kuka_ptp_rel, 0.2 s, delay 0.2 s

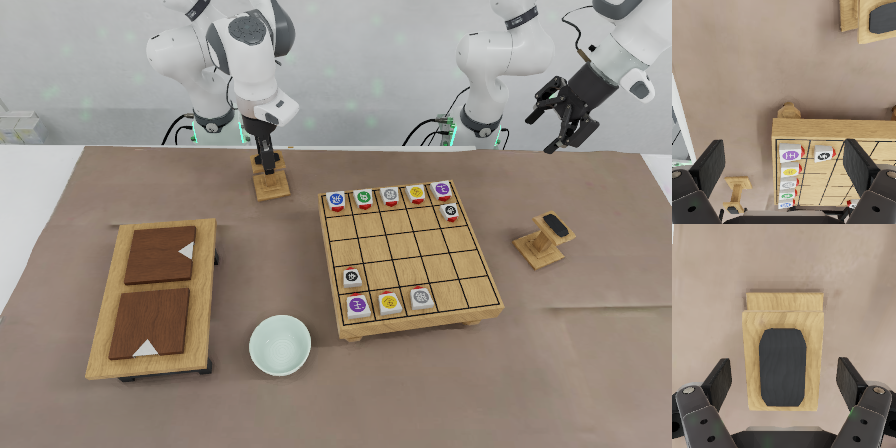R joints 27 -30 6 -156 3 126 -74, 299 -213 99, -2 -1 -100, 96 26 -2, 80. L joints -6 -36 11 -140 -20 104 -89, 374 376 254, 6 -42 -90, 99 17 -1, 87. Camera 1052 -54 873, -59 1 -81, 0 100 2

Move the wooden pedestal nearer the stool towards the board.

R: PTP_REL {A1 -0.01, A2 -0.02, A3 -0.03, A4 -0.07, A5 -0.01, A6 0.08, A7 -0.03}
R: GRIP(80.0)
L: GRIP(87.6)
